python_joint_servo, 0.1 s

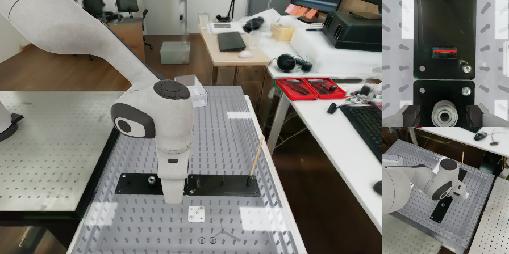R joints -3 56 0 -85 -1 141 29, 700 -34 21, -1 -1 -100, 25 -97 1, 46. Camera 829 -373 504, -19 75 -63, 97 25 0
arm.servo_j([-0.051, 0.981, 0.005, -1.480, -0.015, 2.453, 0.498])
arm.gripper.move(0.046)

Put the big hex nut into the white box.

arm.servo_j([-0.054, 0.983, 0.006, -1.477, -0.014, 2.456, 0.497])
arm.gripper.move(0.048)
